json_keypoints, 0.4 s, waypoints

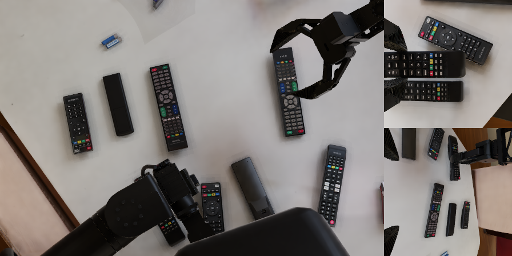R 386 -206 194, -10 77 -63, 99 13 0, 94. L 223 54 70, 2 1 -100, -24 97 0, 41. Camera 166 35 1224, 16 -5 -99, -28 -96 0
{"right": {"points": [398.2, -299.2, 268.9, 328.9, -214.0, 193.9, 442.4, -198.9, 193.6]}, "left": {"points": [219.9, 53.4, 189.5, 215.5, 83.6, 69.5, 230.0, 24.7, 69.5]}}

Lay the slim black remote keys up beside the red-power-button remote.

{"right": {"points": [398.1, -300.0, 268.1, 328.7, -214.9, 193.0, 442.4, -199.9, 192.7]}, "left": {"points": [214.0, 83.7, 181.9, 214.5, 94.2, 61.9, 219.3, 74.8, 61.9]}}
